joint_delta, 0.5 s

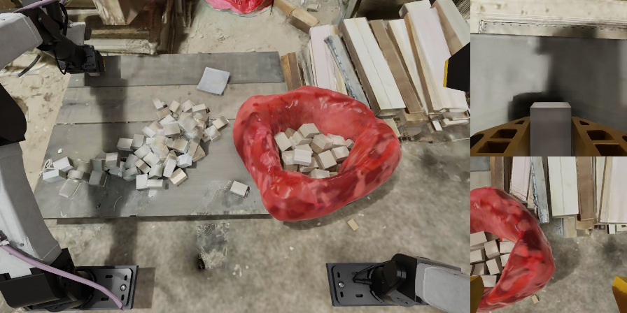R joints -12 77 99 -84 -6 -11, 276 -352 307, 49 1 -87, 1 -100 -1, 94. L joints 10 142 119 -41 2 5, 575 411 23, 45 5 -89, 9 -100 -1, 26. Camera 52 0 548, 40 -1 -91, -1 -100 1

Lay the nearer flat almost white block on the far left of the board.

L501508500501505499488
